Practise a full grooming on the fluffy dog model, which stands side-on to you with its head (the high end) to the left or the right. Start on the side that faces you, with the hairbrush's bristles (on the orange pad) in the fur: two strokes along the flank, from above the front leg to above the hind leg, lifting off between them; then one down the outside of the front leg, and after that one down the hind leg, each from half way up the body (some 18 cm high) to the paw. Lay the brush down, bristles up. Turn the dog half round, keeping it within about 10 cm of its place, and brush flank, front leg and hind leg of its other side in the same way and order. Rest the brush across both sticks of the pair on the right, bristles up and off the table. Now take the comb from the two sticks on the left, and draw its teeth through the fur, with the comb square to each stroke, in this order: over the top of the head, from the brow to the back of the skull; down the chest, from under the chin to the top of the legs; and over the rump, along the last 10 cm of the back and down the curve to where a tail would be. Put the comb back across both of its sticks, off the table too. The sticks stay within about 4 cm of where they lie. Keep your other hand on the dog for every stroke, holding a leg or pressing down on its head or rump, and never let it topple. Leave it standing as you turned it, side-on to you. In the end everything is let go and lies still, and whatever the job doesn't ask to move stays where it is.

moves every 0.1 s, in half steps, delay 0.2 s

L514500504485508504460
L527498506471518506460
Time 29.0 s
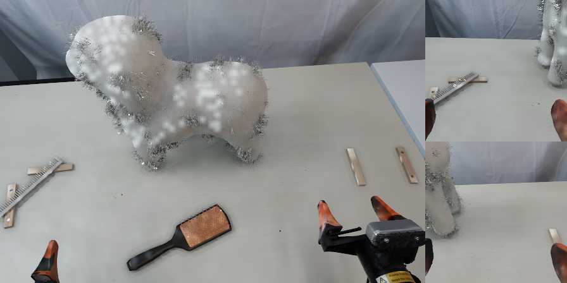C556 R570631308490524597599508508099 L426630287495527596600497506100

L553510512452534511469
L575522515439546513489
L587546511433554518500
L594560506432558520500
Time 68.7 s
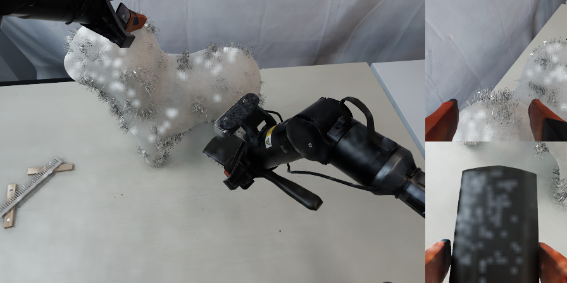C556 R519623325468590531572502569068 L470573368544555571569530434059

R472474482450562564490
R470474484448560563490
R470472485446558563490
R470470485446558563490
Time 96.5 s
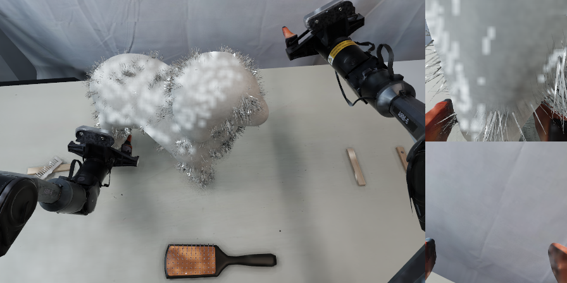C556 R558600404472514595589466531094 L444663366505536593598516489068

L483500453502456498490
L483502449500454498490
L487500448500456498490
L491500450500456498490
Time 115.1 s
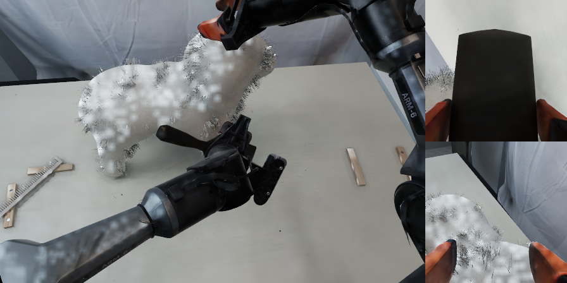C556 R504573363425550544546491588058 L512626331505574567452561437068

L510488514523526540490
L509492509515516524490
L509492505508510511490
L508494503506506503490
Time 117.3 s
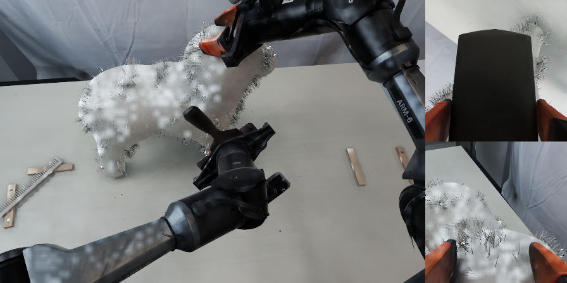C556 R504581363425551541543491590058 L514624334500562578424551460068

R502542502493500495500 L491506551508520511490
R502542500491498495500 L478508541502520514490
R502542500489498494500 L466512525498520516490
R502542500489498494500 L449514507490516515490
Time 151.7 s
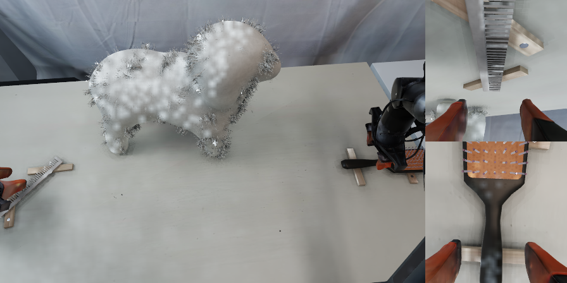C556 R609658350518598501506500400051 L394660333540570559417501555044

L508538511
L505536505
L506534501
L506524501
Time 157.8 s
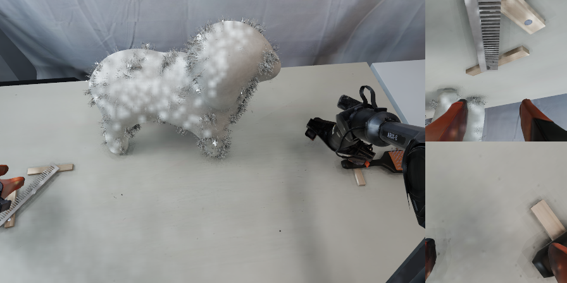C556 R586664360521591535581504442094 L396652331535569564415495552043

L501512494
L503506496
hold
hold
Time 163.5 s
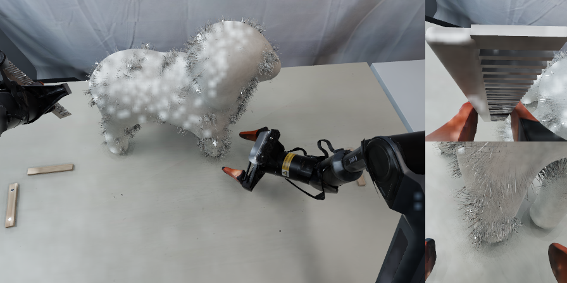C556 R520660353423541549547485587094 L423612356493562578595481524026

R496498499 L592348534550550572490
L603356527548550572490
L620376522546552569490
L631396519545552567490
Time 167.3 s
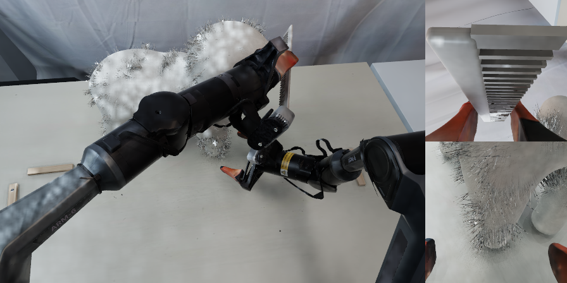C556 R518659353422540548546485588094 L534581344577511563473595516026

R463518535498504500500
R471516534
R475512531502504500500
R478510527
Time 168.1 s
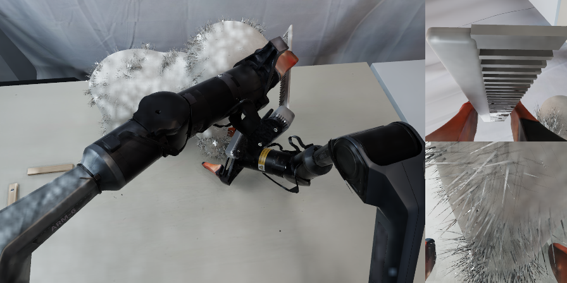C556 R507664359421540547546487588094 L534581344577511563473595516026

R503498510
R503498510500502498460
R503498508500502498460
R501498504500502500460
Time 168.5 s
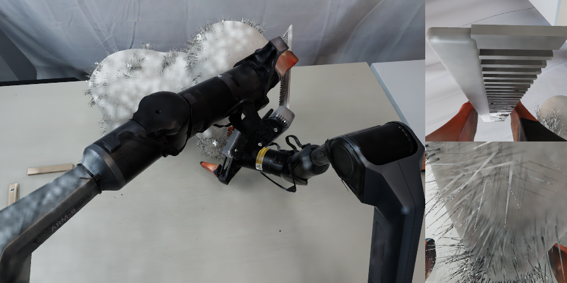C556 R506664359422540548546486588087 L534581344577511563473595516026

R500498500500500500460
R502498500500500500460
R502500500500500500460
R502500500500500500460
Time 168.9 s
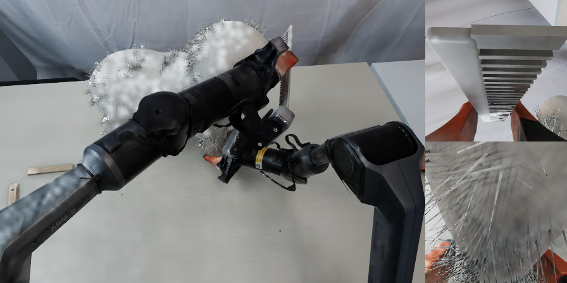C556 R506664360422540548546486587061 L534581344577511563472595516026

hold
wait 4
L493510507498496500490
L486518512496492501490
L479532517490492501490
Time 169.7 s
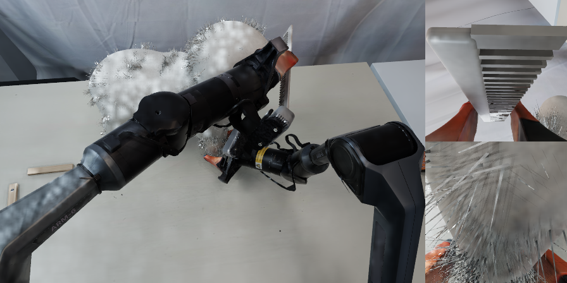C556 R506664360422540548546486587060 L534581344577512563472595516026

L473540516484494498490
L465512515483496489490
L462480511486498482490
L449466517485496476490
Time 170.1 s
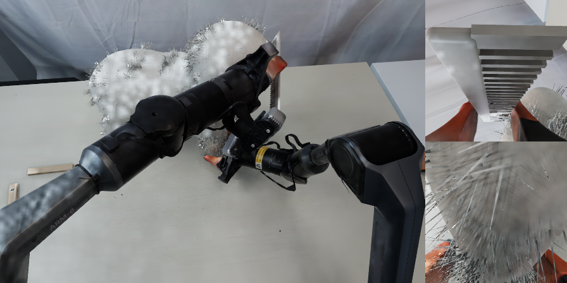C556 R506664360422540548546486587060 L530585346574515565470595512026

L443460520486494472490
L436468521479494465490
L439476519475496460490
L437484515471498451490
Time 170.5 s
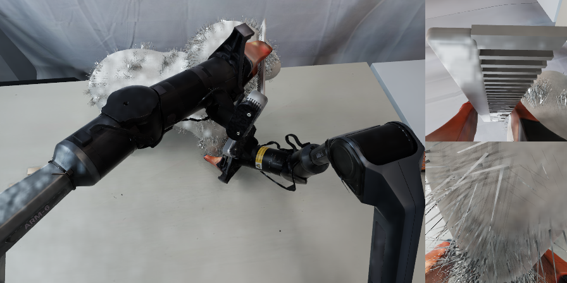C556 R506664360422540548546486587060 L523579348574509566482598507026

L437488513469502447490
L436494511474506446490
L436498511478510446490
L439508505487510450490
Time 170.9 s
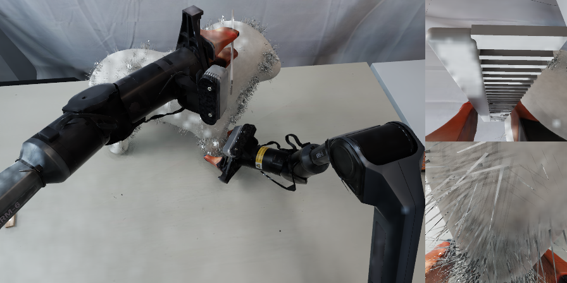C556 R506664360422540548546486587060 L511577351573502568506599492026

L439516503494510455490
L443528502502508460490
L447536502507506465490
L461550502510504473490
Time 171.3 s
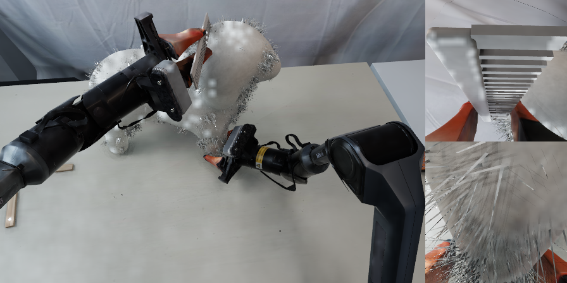C556 R507664360422540548546486587060 L500578352574488566530594484026

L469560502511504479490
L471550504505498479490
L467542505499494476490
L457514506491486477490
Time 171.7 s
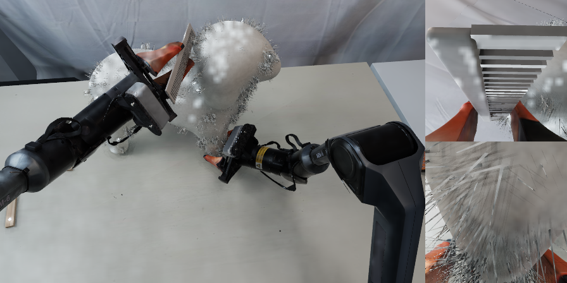C556 R507664360422540548546486587060 L493585352572474564542590489026

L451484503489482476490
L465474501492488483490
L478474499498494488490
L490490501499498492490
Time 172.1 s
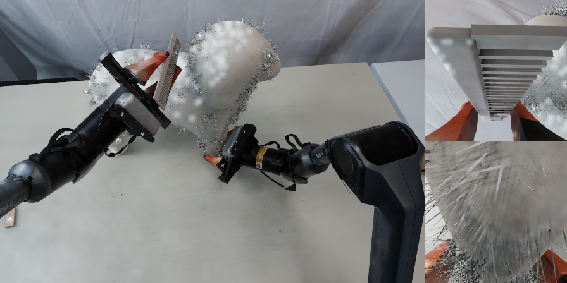C556 R507664360422540548546486587060 L487587353565470570551585489026

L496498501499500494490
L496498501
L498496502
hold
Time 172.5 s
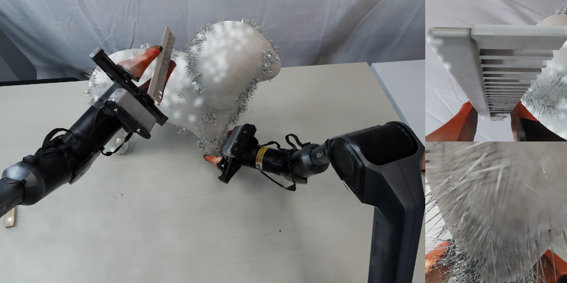C556 R507664360422540548546486587060 L485586353563469572553584489026

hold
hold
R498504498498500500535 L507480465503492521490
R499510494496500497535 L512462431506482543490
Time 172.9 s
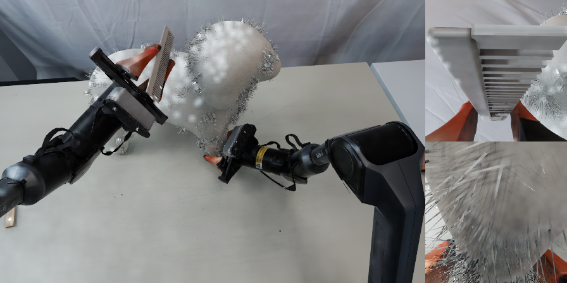C556 R507664360422540548547486587060 L485585353562468572555583489026

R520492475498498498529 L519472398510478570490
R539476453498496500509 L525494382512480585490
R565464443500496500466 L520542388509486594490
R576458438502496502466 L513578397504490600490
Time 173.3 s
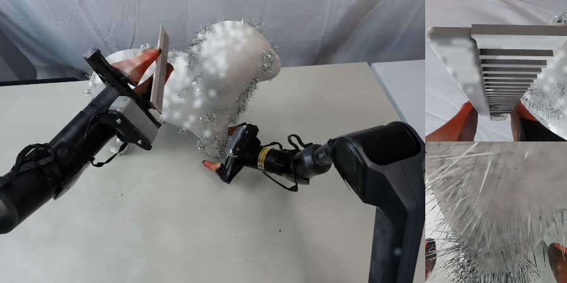C556 R509664359423541549548487587094 L486579342562479576536593496026

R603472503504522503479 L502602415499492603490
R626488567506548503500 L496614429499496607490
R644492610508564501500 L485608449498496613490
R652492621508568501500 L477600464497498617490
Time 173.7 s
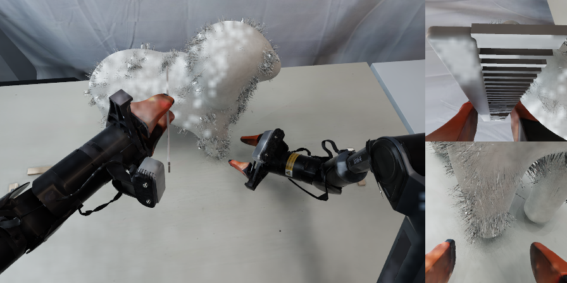C556 R525659355426541554553487583060 L488590325561510579485599498026

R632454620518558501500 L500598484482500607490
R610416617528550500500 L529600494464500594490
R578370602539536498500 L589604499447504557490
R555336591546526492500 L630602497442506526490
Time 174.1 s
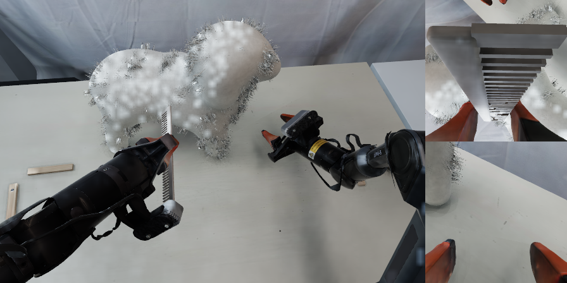C556 R549655374450535579580482558060 L487605320544547577433574493026

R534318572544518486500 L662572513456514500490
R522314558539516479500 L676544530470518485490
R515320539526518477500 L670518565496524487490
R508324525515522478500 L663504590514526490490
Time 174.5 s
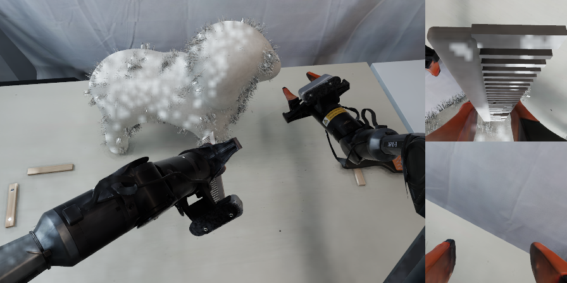C556 R560630389465517592586467538060 L508620322538571558423560477026

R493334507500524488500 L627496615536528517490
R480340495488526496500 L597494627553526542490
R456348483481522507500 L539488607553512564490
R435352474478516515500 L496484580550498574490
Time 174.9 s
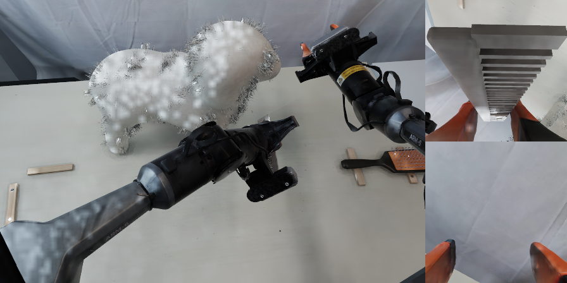C556 R564601394480512597586454523060 L534622338547567557423563491026

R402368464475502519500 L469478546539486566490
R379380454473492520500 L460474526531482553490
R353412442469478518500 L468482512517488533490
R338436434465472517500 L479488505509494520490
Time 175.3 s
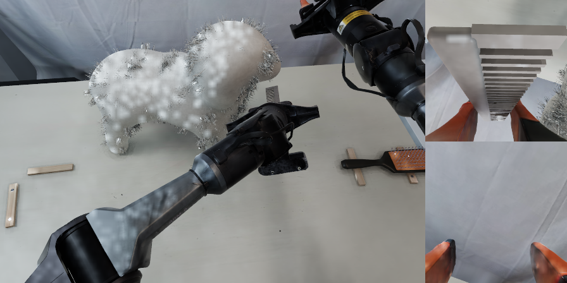C556 R554576391488521597590462520060 L536620351526563573406535503026

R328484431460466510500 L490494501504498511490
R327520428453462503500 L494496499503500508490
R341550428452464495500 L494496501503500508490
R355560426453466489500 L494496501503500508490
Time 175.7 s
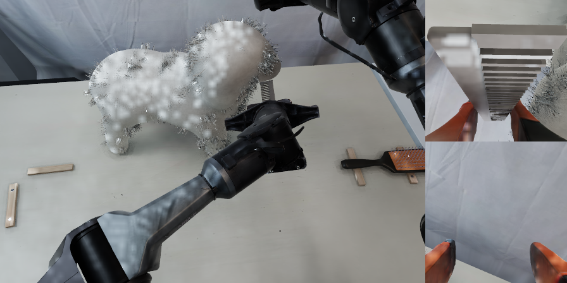C556 R530564381473535589589475537060 L534618352519561577404528501026

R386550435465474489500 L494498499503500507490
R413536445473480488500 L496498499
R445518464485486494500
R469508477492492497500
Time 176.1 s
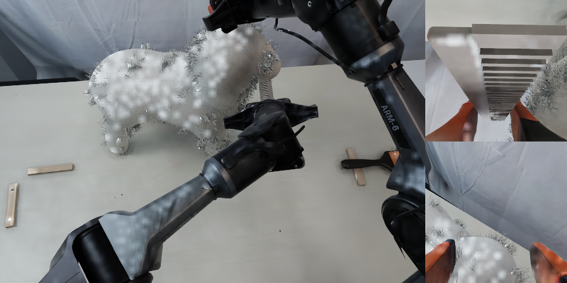C556 R510572371462556573581482556060 L533618352517561578403525501026

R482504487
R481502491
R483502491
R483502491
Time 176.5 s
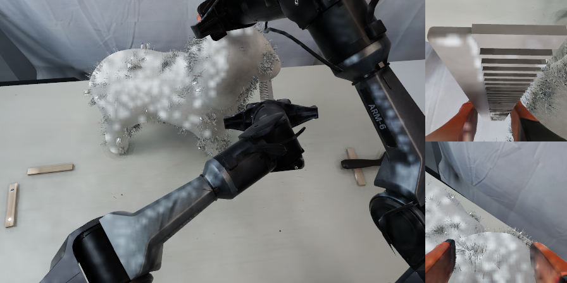C556 R506573369461560570579483559060 L533618352516561578403524502026

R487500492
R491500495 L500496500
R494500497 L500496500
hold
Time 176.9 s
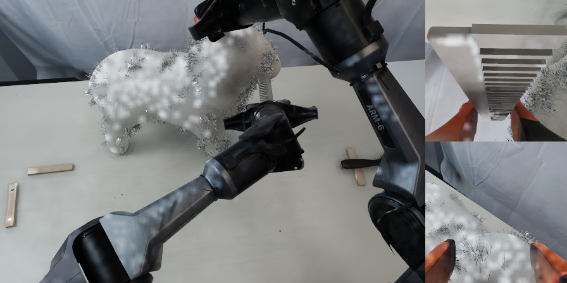C556 R505574368460560569578483560060 L533618352516561578403524502026

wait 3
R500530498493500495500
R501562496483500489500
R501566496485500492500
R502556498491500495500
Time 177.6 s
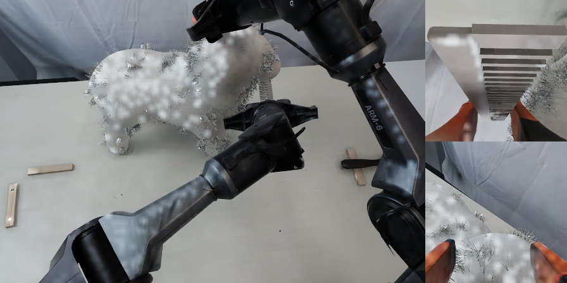C556 R505575368460561568577483561060 L533618352516561578403524502026

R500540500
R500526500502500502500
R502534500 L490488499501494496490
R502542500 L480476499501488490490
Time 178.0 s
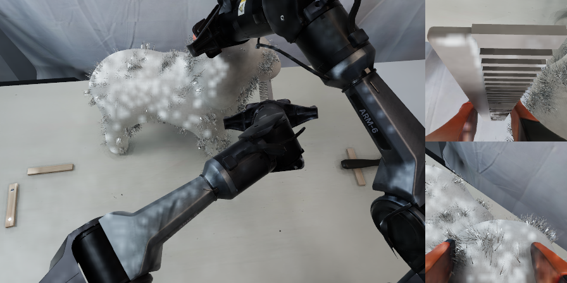C556 R505582367462565566577483562060 L533618352516561578403524502026

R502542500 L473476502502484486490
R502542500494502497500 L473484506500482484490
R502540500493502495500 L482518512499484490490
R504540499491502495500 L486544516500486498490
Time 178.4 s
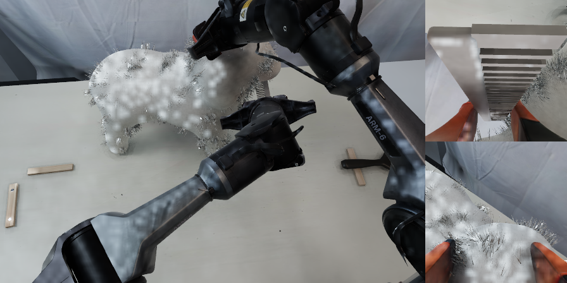C556 R504582367460561568577482561060 L531615352515559579404529497026

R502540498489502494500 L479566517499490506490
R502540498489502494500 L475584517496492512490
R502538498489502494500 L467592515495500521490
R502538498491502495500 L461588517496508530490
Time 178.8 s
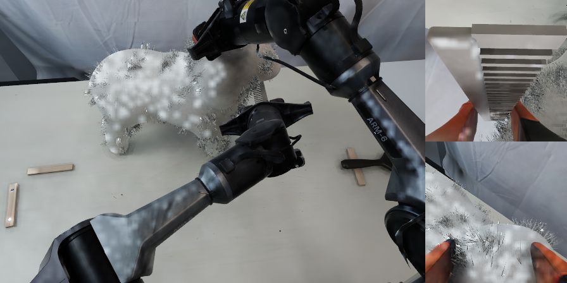C556 R504582367459560569577482561060 L530620352514558580405532493026

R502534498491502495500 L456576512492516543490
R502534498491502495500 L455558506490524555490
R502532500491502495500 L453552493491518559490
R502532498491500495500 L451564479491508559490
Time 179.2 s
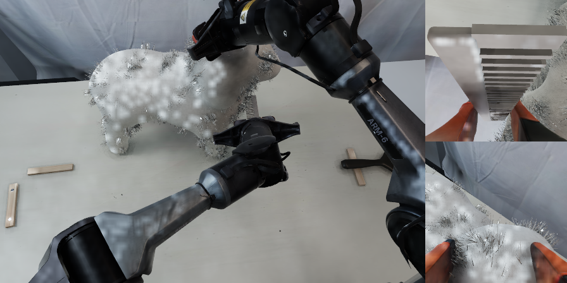C556 R504582368459560569577483561060 L527631353510562578401517500026

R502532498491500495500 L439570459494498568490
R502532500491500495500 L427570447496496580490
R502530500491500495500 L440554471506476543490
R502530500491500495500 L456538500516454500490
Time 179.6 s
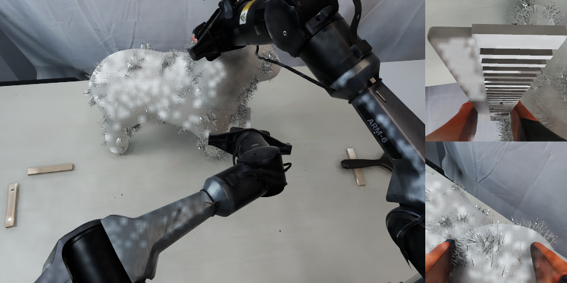C556 R504582368459560569578483561060 L522638348497565576401486508026

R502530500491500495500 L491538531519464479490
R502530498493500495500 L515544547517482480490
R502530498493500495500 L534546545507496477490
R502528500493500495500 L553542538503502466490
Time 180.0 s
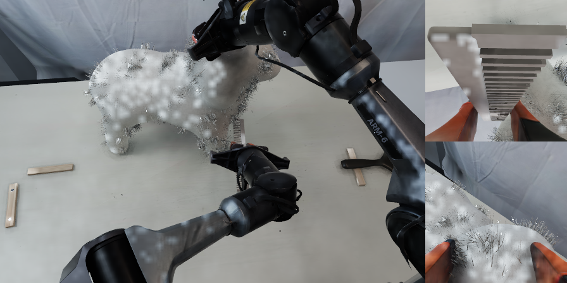C556 R504582368459560569578483561060 L521644346486559580402482496026

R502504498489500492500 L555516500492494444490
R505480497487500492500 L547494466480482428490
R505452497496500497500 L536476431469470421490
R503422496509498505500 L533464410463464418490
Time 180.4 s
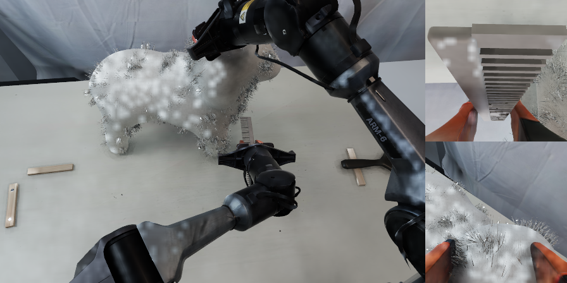C556 R504582368460562568577483561060 L528649350496560580400503493026

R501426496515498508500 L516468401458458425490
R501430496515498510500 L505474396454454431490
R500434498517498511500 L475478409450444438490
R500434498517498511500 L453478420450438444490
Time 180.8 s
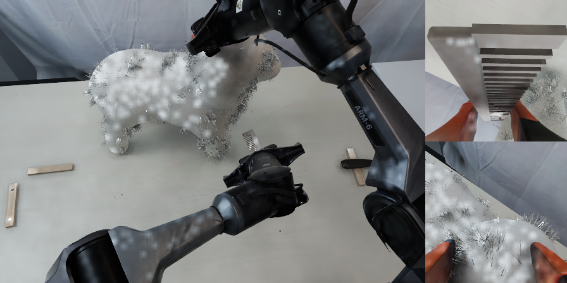C556 R504582367463567564577484562060 L531642336509572568414540468026

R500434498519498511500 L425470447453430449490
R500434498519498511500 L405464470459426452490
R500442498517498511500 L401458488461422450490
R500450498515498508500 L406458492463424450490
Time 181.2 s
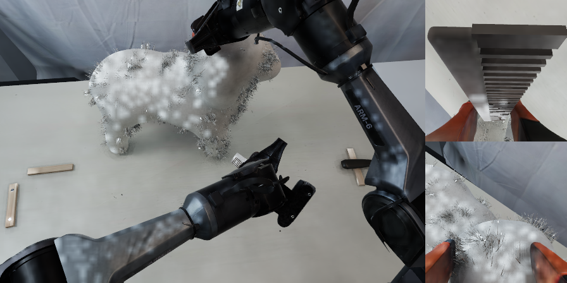C556 R504581367463567564577484562060 L525636324514584553446551433026

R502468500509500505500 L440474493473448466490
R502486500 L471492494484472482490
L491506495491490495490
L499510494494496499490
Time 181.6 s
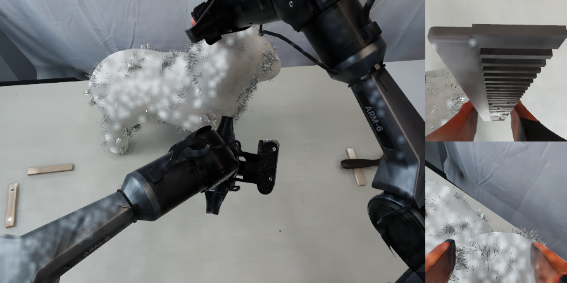C556 R504574367459561568577483561060 L512628323516588545487548413026

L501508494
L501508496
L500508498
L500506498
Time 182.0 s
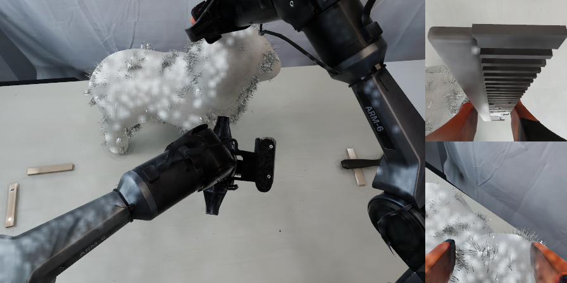C556 R504574367459560568577483561060 L511628323516588545489546412026

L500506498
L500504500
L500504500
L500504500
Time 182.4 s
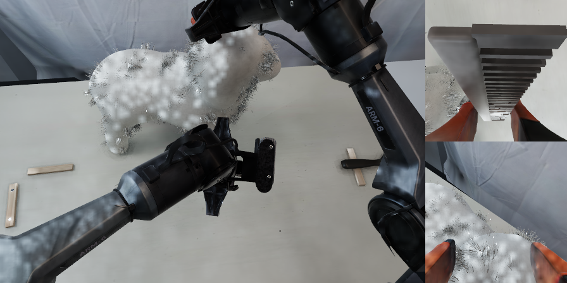C556 R504574367459560568577483561060 L511629322516589544490545411026

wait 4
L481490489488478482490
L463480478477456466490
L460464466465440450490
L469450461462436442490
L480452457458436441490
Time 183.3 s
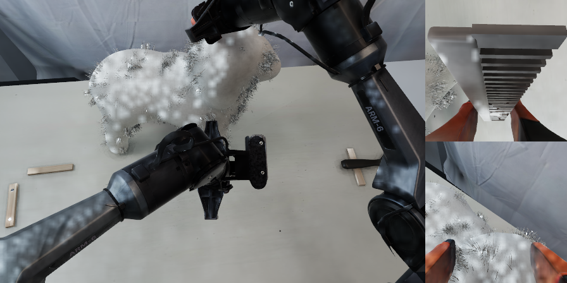C556 R504574367459561568577483561060 L508629320518591538506537407026

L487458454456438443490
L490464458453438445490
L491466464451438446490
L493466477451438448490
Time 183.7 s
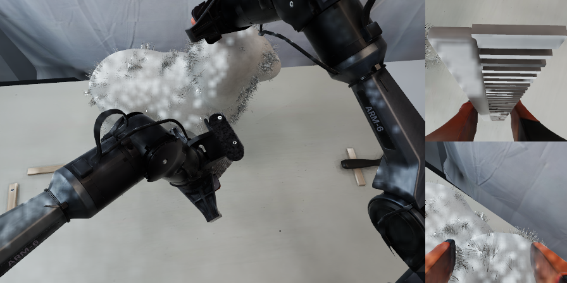C556 R504574367459561568577483561060 L504623313534591525547507412026

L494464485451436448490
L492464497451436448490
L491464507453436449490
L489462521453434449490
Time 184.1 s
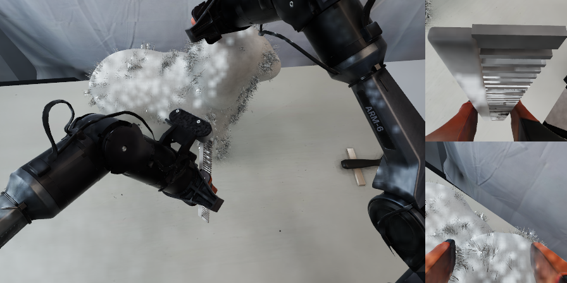C556 R504574367459561568577483561060 L503619308550585514572468438026

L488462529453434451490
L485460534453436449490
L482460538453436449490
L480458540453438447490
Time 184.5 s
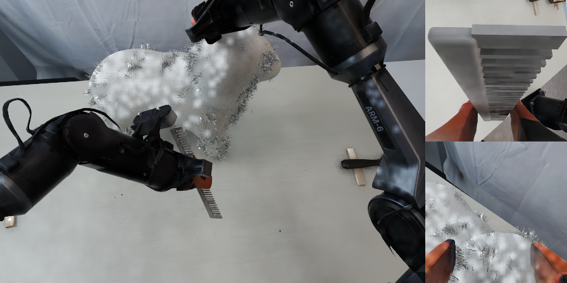C556 R504574367459561568577483561060 L501615311566574513575437481026

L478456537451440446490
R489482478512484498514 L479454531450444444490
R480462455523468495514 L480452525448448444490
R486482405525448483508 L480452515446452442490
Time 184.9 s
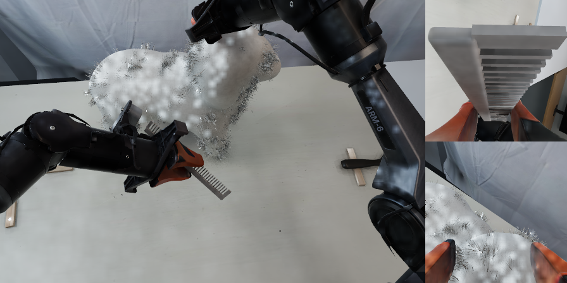C556 R504574367459560568577483561063 L497611317579558518553420526026

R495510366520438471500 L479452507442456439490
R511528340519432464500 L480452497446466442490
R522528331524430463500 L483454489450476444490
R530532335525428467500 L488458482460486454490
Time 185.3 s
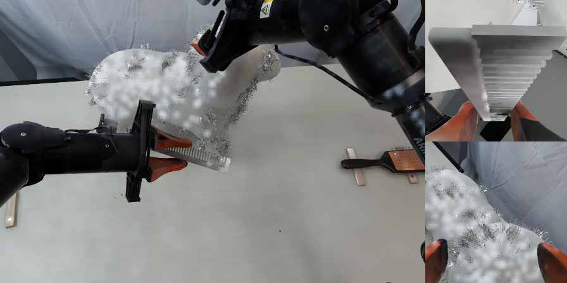C556 R505573352449558563557467576074 L493606320588540527515424563026

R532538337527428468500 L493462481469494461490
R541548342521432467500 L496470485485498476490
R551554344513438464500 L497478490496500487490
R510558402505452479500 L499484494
